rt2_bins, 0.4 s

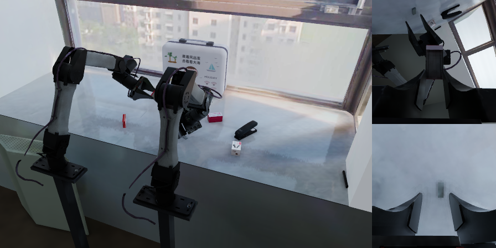R 365 -150 32, 30 62 -73, 89 -46 -4, 54. L 407 15 173, 8 -86 -51, 87 -19 45, 33. Camera -645 -562 794, 78 31 -55, 37 -93 0

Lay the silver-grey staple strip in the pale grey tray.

0 130 128 120 128 127 126 95 128 128 128 128 128 128 165
